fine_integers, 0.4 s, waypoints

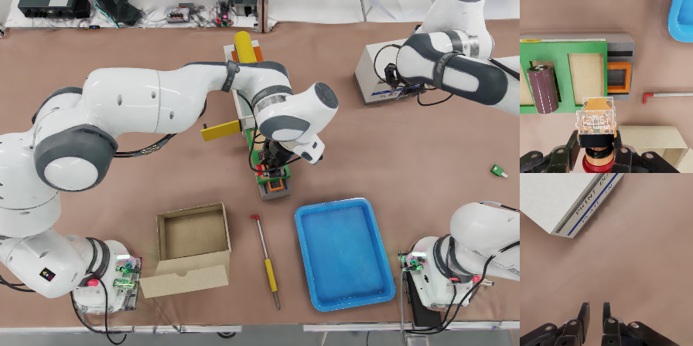R 468 -392 254, 0 0 -100, -61 -79 0, 15. L 260 9 176, -11 37 -92, -97 -22 3, 34. Camera -86 18 1053, 35 1 -94, -1 -100 -1
46773,-39205,25422,-29684,10184,0,1503,26040,924,17581,-22485,18028,4769,3395

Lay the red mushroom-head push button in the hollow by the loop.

46726,-39221,25417,-29698,10238,-35,1464,28054,-595,13128,-22113,17829,4787,0
